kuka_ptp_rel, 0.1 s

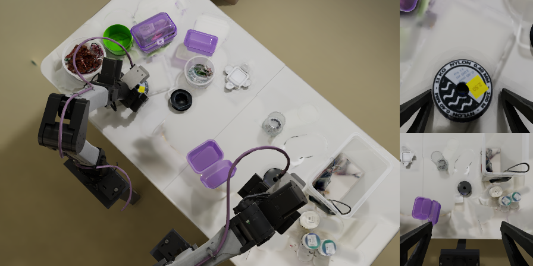R joints -12 74 90 -80 -6 -11, 271 -240 308, 44 2 -90, 1 -100 -2, 90. L joints 31 91 31 -6 16 28, 276 316 17, 48 -2 -88, -1 -100 2, 90. Camera 73 -186 1379, 18 17 -97, 69 -72 0

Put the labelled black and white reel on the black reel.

L: PTP_REL {A1 0.05, A2 0.09, A3 0.00, A4 0.11, A5 0.10, A6 0.03}
